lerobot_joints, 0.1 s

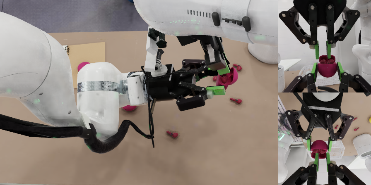R joints 49 6 -2 -94 -16 82 -42, 411 -98 248, -2 -42 -91, 100 -2 -2, 21. L joints -47 18 18 -129 -121 82 149, 402 -102 208, -13 -94 30, -99 14 0, 49. Camera -12 18 694, 61 10 -78, 7 -99 -8
{"right_j1.pos": 48.8, "right_j2.pos": 5.9, "right_j3.pos": -2.4, "right_j4.pos": -94.3, "right_j5.pos": -16.4, "right_j6.pos": 82.1, "right_j7.pos": -41.7, "right_grip.pos": 26, "left_j1.pos": -46.7, "left_j2.pos": 18.5, "left_j3.pos": 17.7, "left_j4.pos": -128.9, "left_j5.pos": -121.3, "left_j6.pos": 82.3, "left_j7.pos": 148.5, "left_grip.pos": 60}

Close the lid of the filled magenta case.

{"right_j1.pos": 46.8, "right_j2.pos": -5.4, "right_j3.pos": -4.6, "right_j4.pos": -106.4, "right_j5.pos": -11.0, "right_j6.pos": 91.9, "right_j7.pos": -43.2, "right_grip.pos": 5, "left_j1.pos": -47.8, "left_j2.pos": 15.1, "left_j3.pos": 18.6, "left_j4.pos": -129.3, "left_j5.pos": -117.9, "left_j6.pos": 89.0, "left_j7.pos": 146.3, "left_grip.pos": 11}
